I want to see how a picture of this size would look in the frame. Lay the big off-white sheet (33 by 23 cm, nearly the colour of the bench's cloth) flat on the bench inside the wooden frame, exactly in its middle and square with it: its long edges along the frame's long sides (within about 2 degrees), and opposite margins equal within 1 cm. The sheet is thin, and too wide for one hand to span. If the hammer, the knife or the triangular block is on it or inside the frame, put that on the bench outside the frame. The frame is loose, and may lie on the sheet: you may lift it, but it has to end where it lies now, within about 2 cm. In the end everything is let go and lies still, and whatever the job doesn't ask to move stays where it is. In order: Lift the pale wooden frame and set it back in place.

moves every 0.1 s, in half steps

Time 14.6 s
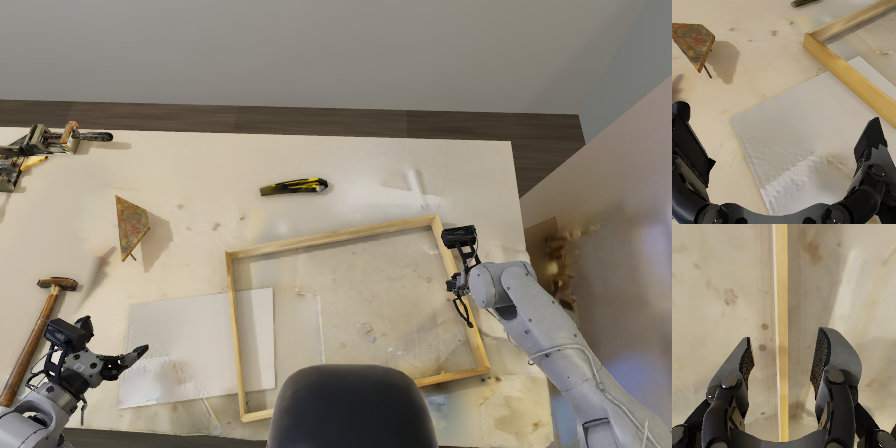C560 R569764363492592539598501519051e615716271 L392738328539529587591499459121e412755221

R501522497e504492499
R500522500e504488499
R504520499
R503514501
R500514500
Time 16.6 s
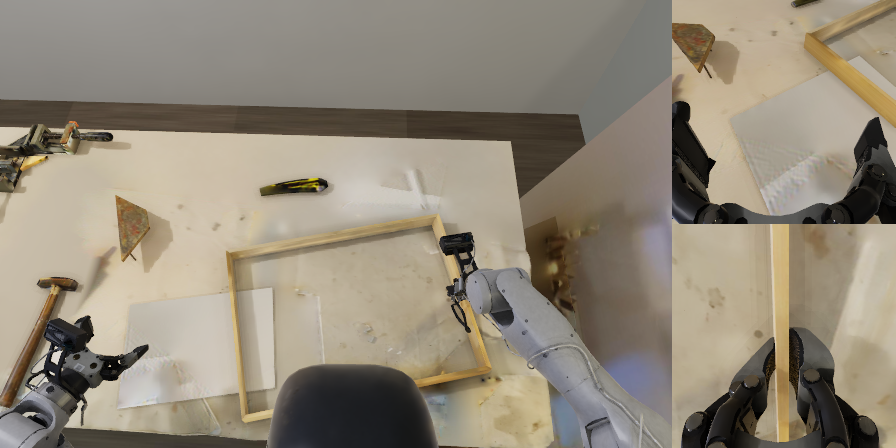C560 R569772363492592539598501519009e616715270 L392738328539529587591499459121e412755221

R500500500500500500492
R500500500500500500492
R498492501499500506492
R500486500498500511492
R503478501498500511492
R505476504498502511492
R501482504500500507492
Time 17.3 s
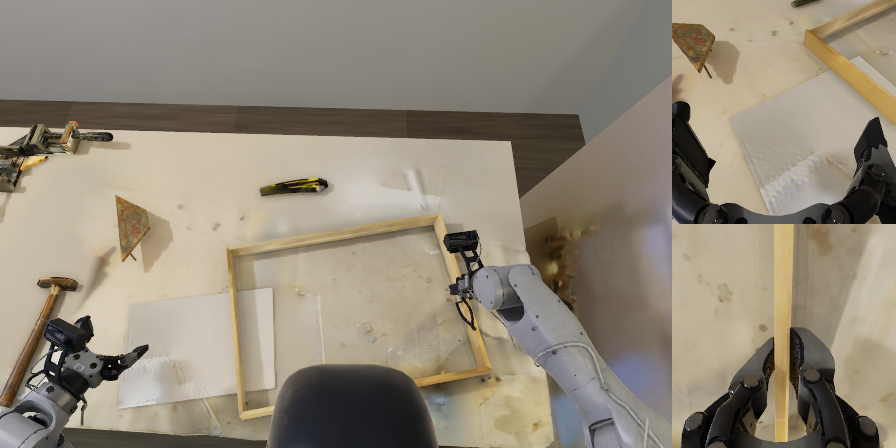C560 R569769363484592536598509520010e617714270 L392738328539529587591499459121e412755221

R502486506
R501492504
R499492503
R499492503
R499492503
R499494503
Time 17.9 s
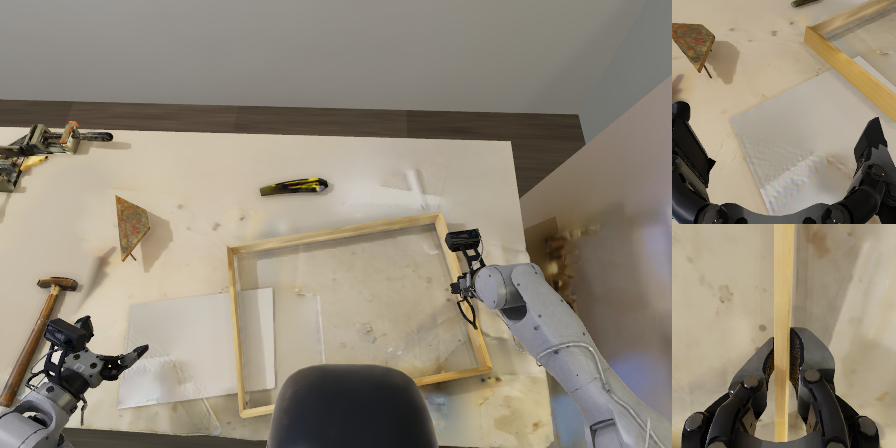C560 R569768363484592537598509520010e617714270 L392738328539529587591499459121e412755221

R499496503
hold
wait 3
R472496497
R443494494499498503491
R420496490499494503491
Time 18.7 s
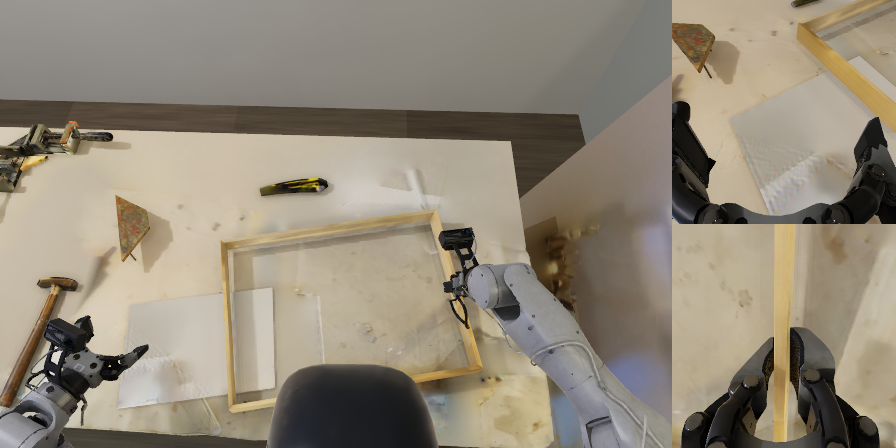C560 R563767363483591538598510519010e615715271 L392738328539529587591499459121e412755221

R419500488498494501491
R420500487500494500491
R420500487500494500491
R421502489500494500491
R421502489500494500491
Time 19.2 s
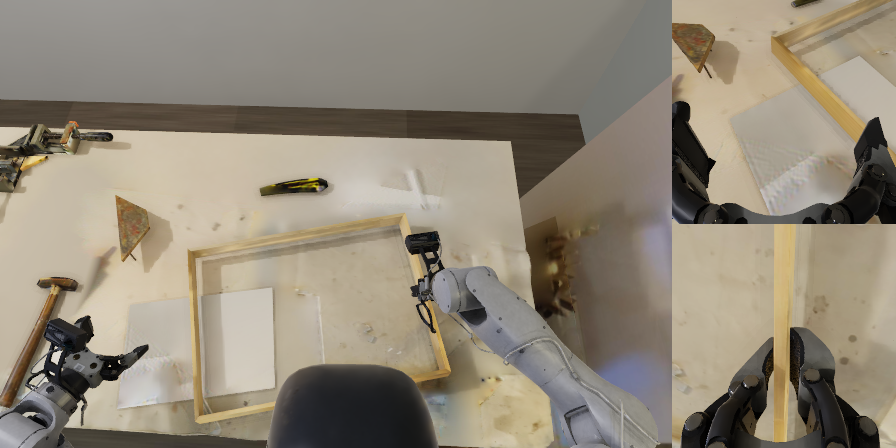C560 R545767361482591537597511521010e609716278 L392738328539529587591499459121e412755221

R420502487500494500491
R420502487500494500491
R420502487500494500491
R420502487499494498491
R421502489499494498491e460492533
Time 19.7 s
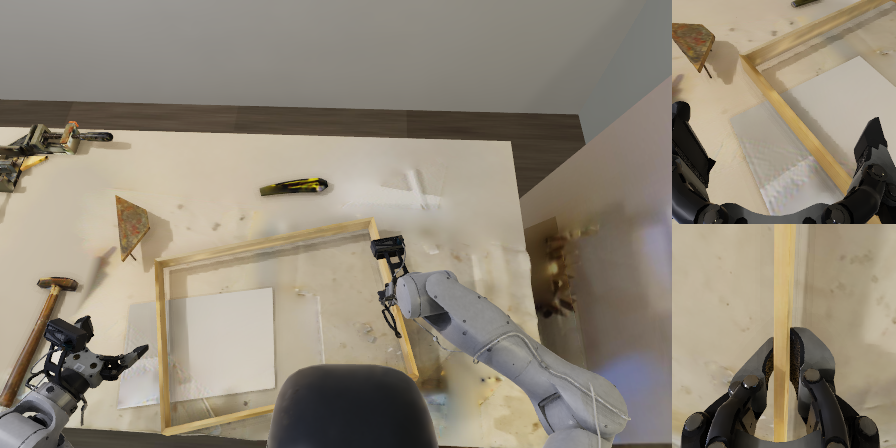C560 R527767358481591536596511524010e600718285 L392738328539529587591499459121e412755221

R421500489500494500491e459492532
R424500490500494500491
R424500490
R424502490500494500491
R423502488500494500491
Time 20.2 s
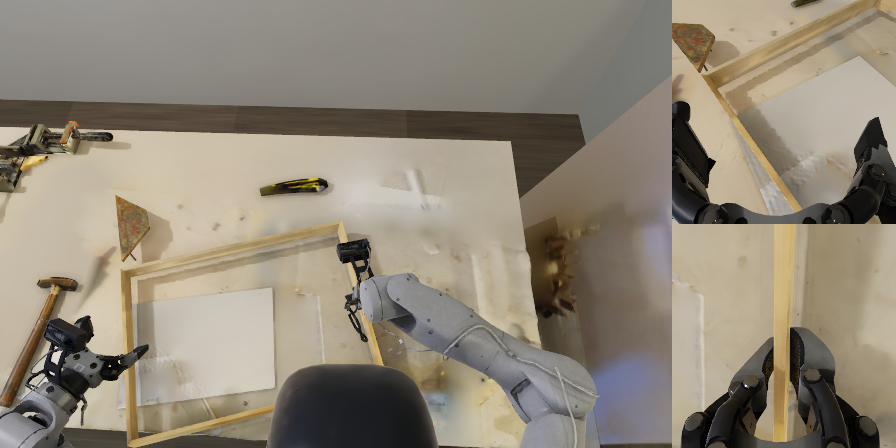C560 R509767356479591536596511527010e589717292 L392738328539529587591499459121e412755221

R451502491
R457500492
R459502496501498497491
R454502492
R467500493
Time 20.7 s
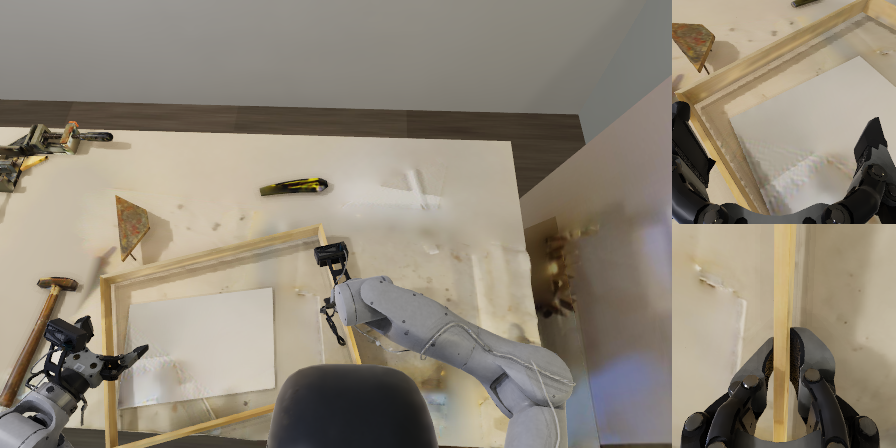C560 R499767355479591535595511529010e581717295 L392738328539529587591499459121e412755221

R475504495
R479508497501498497491
R481510496
R482508495
R486506497
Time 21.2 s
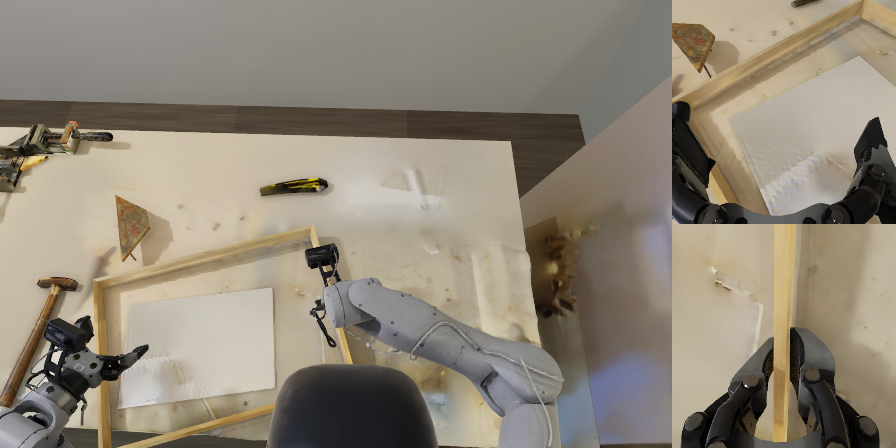C560 R495768354480591535595510529010e577717296 L392738328539529587591499459121e412755221

R492510498501498497491
R496514498
R498514497502498496491
R498516497e497496502
R498512497
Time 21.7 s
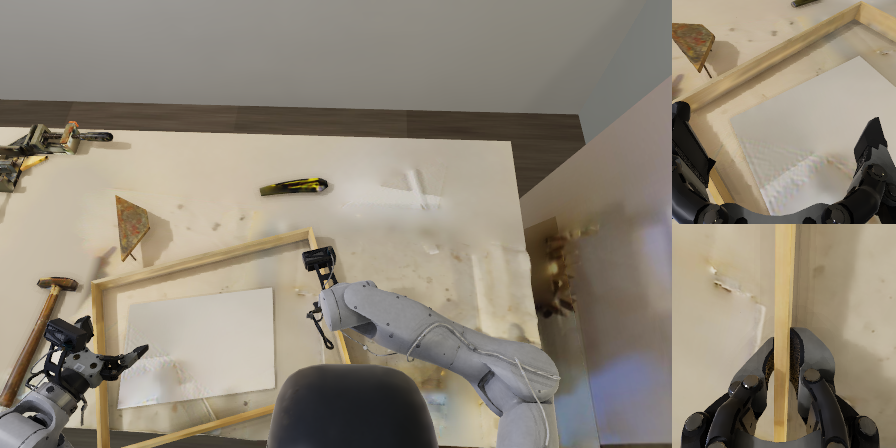C560 R494770354481591536595508530010e577717296 L392738328539529587591499459121e412755221

R501506497
hold
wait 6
R528502503
R558502505499502498491
R578502509
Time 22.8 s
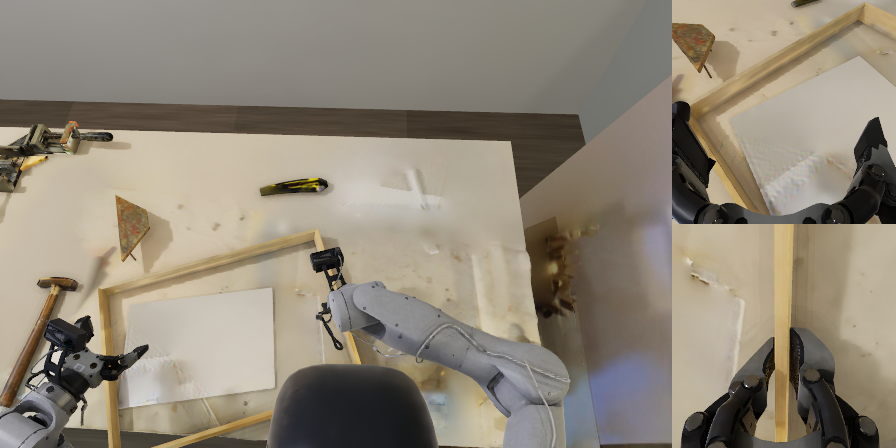C560 R500771355482591536595507530009e582716295 L392738328539529587591499459121e412755221

R578500509
R576498508500504500491
R578500506
R578500509500504500492
R578500509
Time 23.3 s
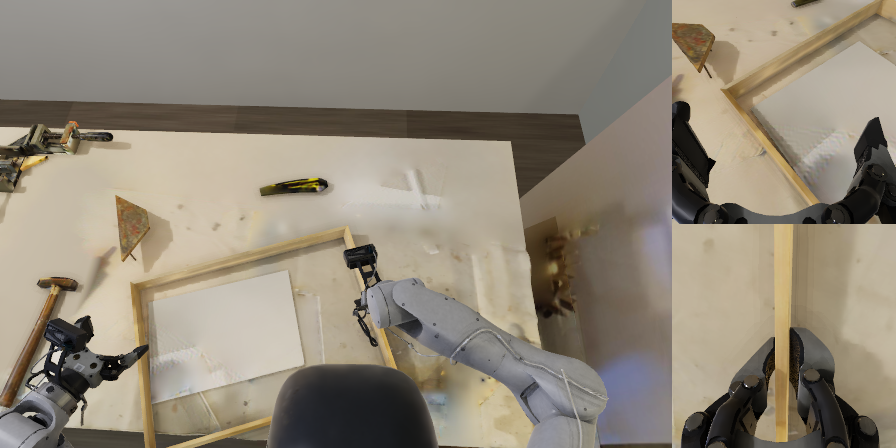C560 R518771356483591537595506529009e595716289 L392738328539529587591499459121e412755221

R578500509500506500492
R578500509
R579500511
R579500511
R577500512
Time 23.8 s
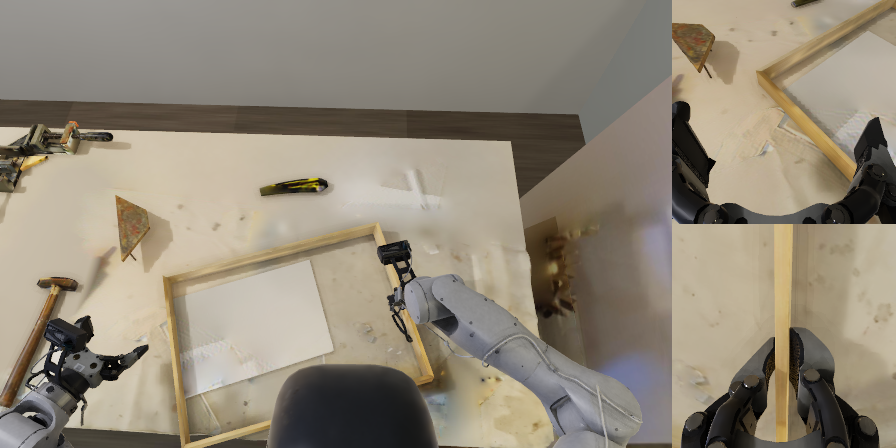C560 R536771358484591537596506528009e605715282 L392738328539529587591499459121e412755221

R577498512
R578498514
R581500514500506500492
R578500514
R578500514
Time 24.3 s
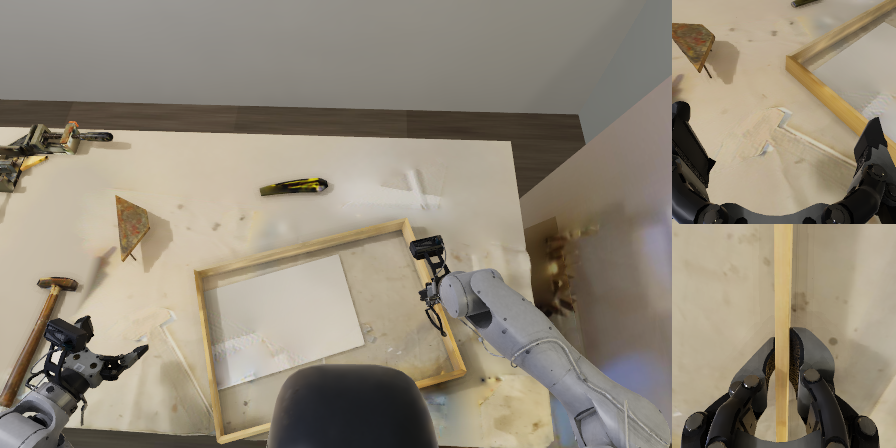C560 R554771361484591537596506527009e613713275 L392738328539529587591499459121e412755221

R550498508
R546498508
R543500508
R549500509
R532500505
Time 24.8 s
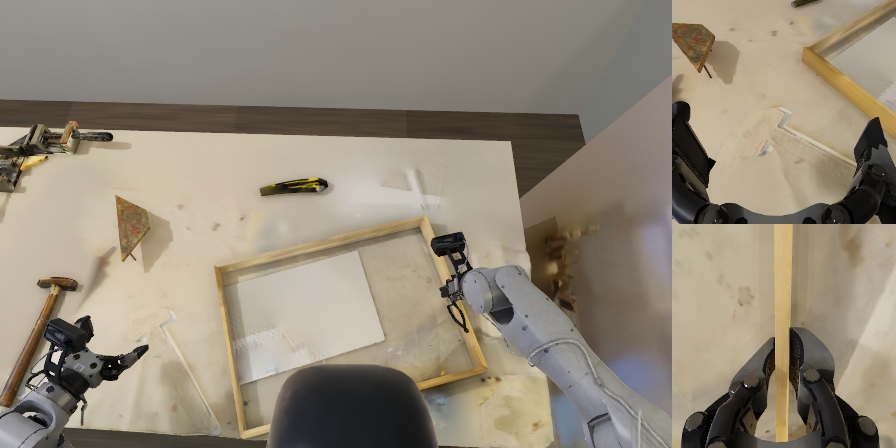C560 R564771363484592537596505527009e616712272 L392738328539529587591499459121e412755221

R525498505
R524498504
R527498504
R524498504
R519498504
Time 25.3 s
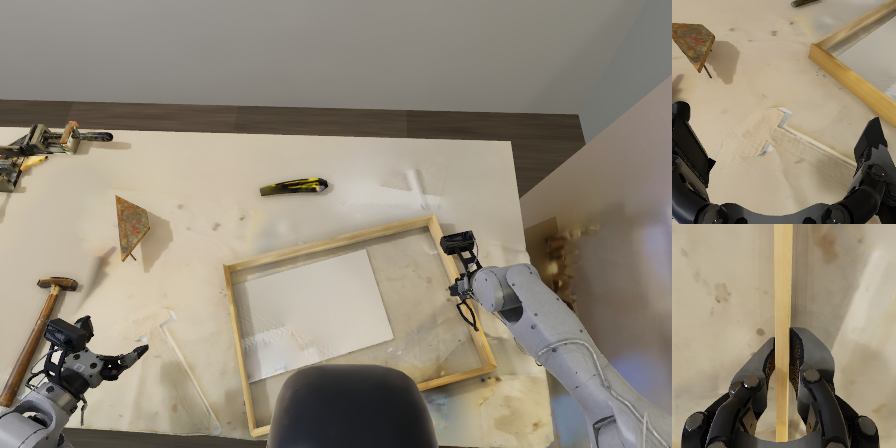C560 R569771364484592537596505527009e617711270 L392738328539529587591499459121e412755221

R517498504
R514498503
R514498503
R515498505
R512498504
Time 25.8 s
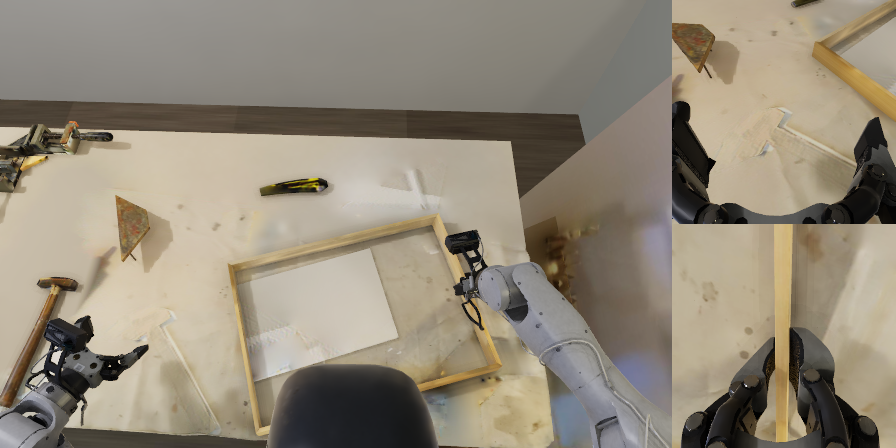C560 R572771364484592537596506527009e618711269 L392738328539529587591499459121e412755221

R508498502
R506498501
R504498502
hold
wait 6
R521500491500504500492
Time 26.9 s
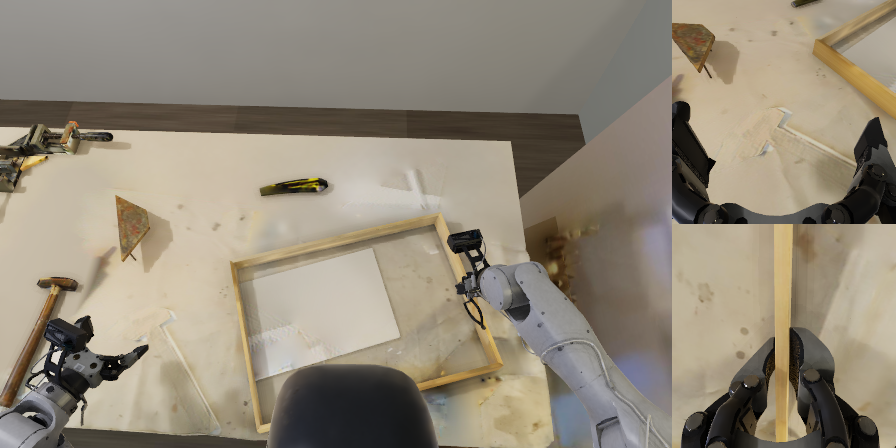C560 R573771364484591537596506526009e618711269 L392738328539529587591499459121e412755221

R541500483500506500492
R554500477500508500492
R556500476500508500492
R533500485
R529500486
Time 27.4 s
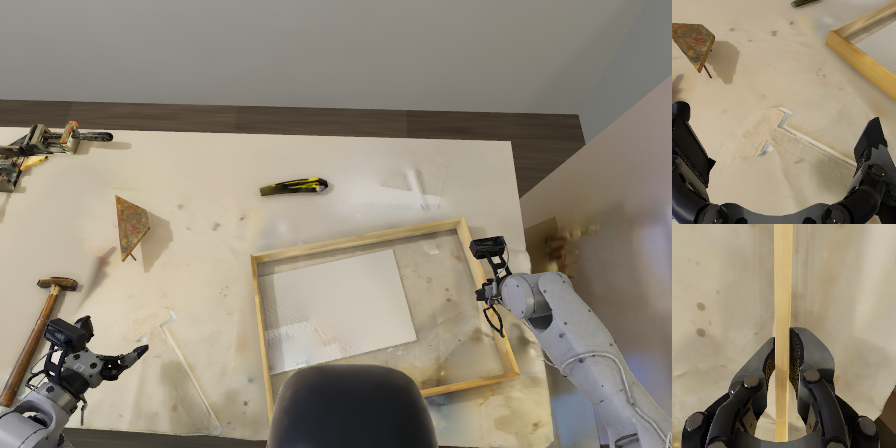C560 R584771360486591538598506521009e623709262 L392738328539529587591499459121e412755221

R527500487500502500492
R535502484500506500492
R521502491
R515502490
R513500491
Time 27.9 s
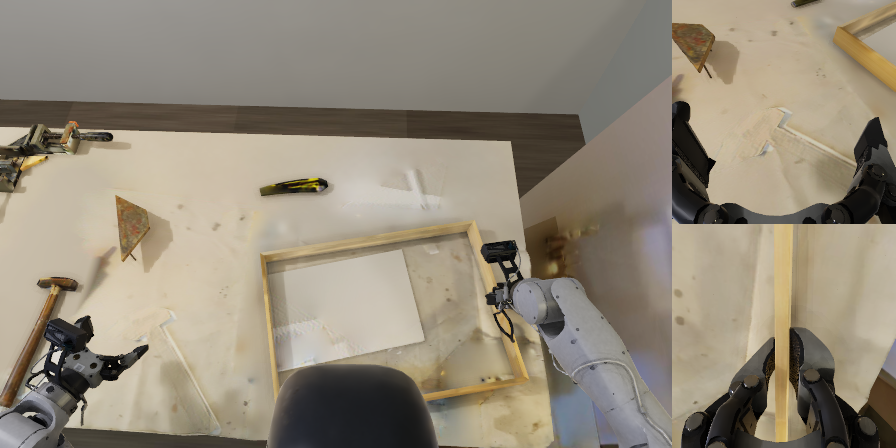C560 R589771357487591539598506518009e625708258 L392738328539529587591499459121e412755221

R516500492497502499492
R513500494
R511500495
R512498497
R511500495500502500492
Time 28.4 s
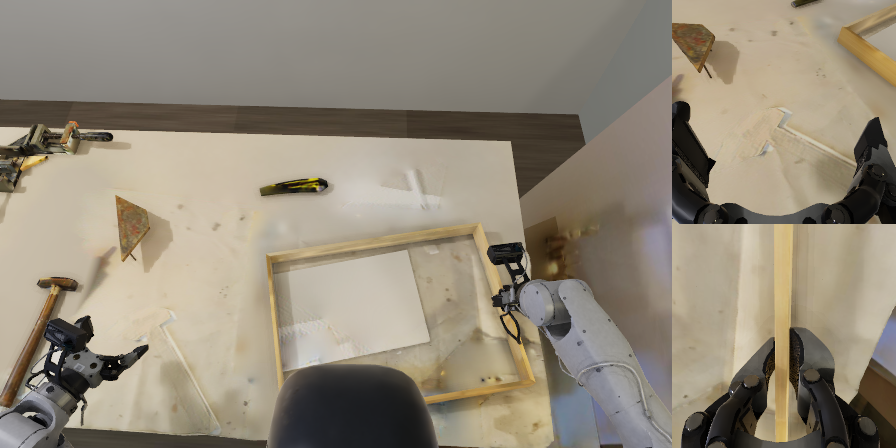C560 R592771356487592538598506517009e625708257 L392738328539529587591499459121e412755221

R511500495
R507500496
hold
hold
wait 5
R475498509501500504492
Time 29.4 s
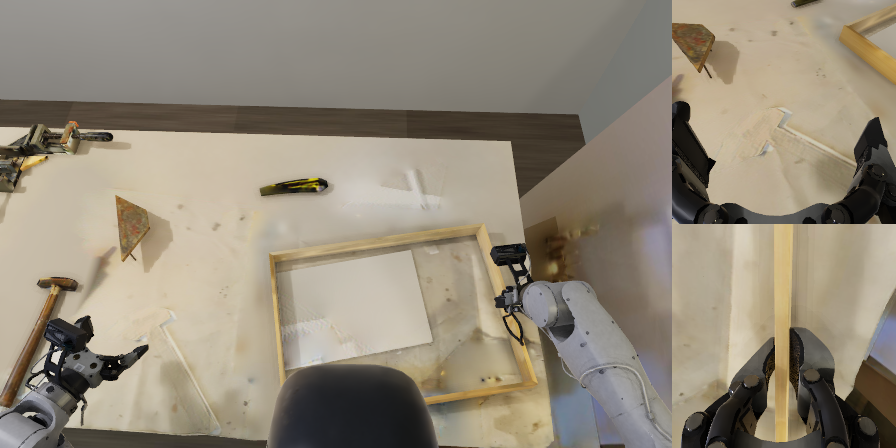C560 R593771356487592538598507516009e625708256 L392738328539529587591499459121e412755221

R453494519498500508492
R435494528500496507491
R434494531
R438496529500496500491
R443500523
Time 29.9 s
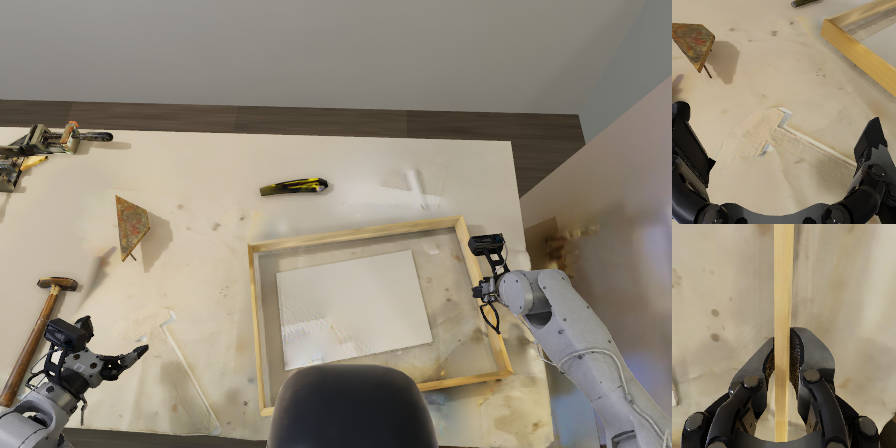C560 R580770361484591537598510518010e621710264 L392738328539529587591499459121e412755221

R456500517500496500491
R467500515
R473500513
R474500512500498500491
R478500510
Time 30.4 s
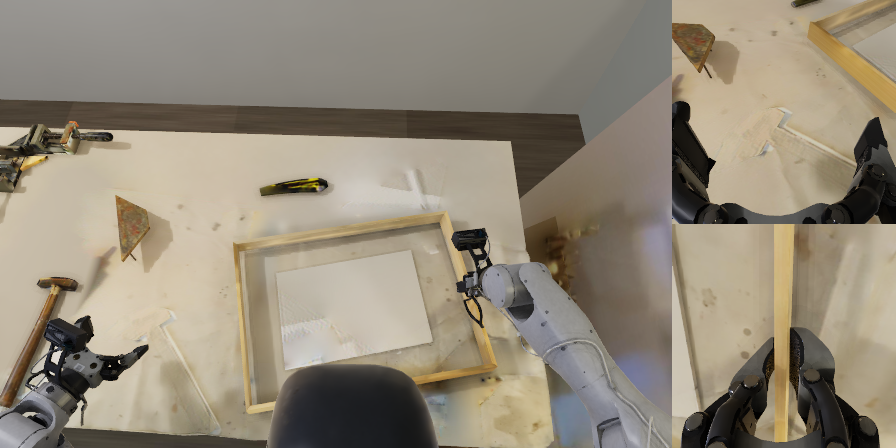C560 R572770364483591537598511519010e618711269 L392738328539529587591499459121e412755221

R484500508
R487500506
R489500505
R491502504501498494491
R491506504502498492491
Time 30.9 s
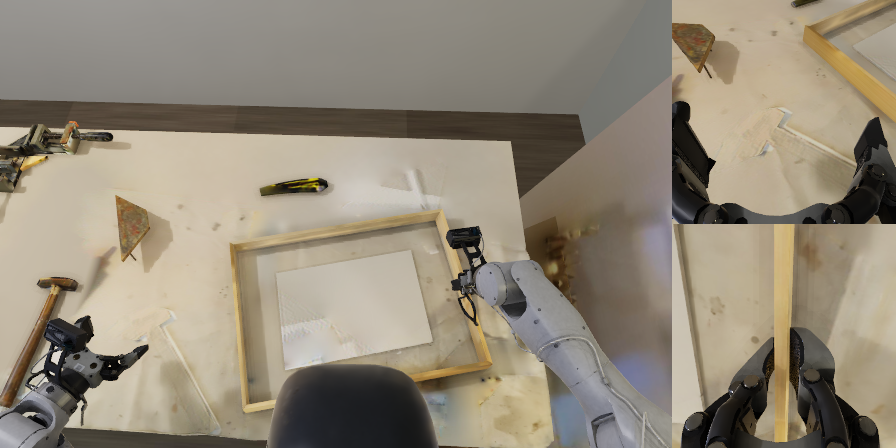C560 R570771366484591538598508520010e617712271 L392738328539529587591499459121e412755221

R489508502501498494491e491510508
R491504501
R494504499
R496502501
hold
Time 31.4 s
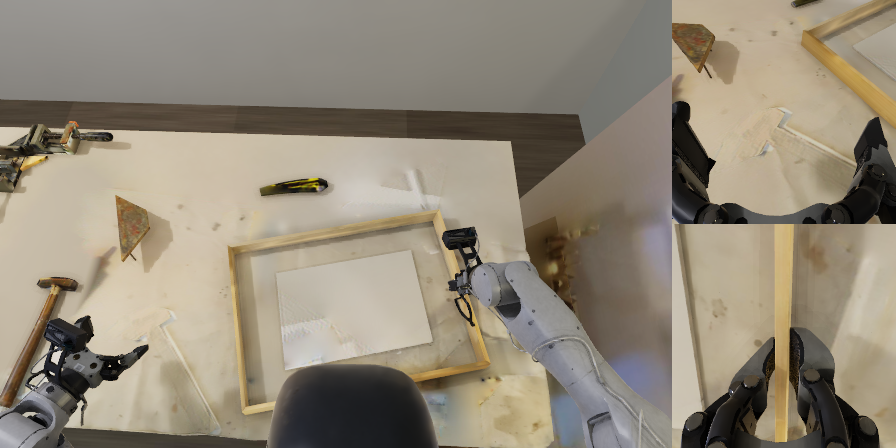C560 R569771366486591538598507521009e616713272 L392738328539529587591499459121e412755221

hold
hold
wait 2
R502500499499500498540
R502500499499500498540
R500500500500500500540
